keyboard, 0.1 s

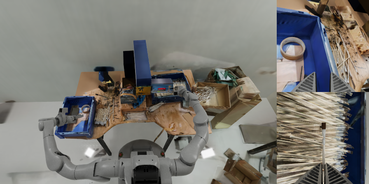R 389 1336 964, -13 65 75, -8 -76 65, 4. L -521 1266 609, 42 73 53, 90 -38 -20, 25. Camera 1445, 0 83 56, 100 0 0

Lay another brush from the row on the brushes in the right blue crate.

R> a1 x3
